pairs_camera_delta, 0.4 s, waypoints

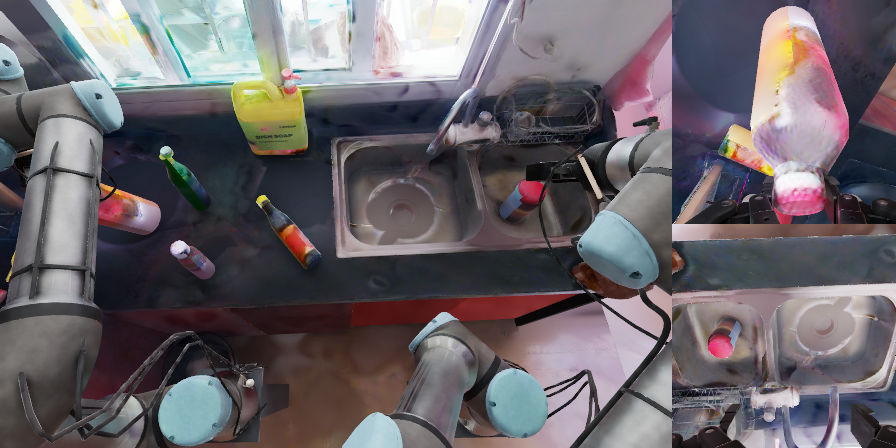R 386 -88 658, -1 -6 100, -100 1 -1, 87. L -632 -84 784, -38 52 77, 39 84 -37, 43. Camera 987, -2 -40 -92

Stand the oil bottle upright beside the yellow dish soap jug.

L: position x=+110 y=-41 z=-72 rotation rx=-1.7 ry=+6.3 rz=+26.4 grip=-39
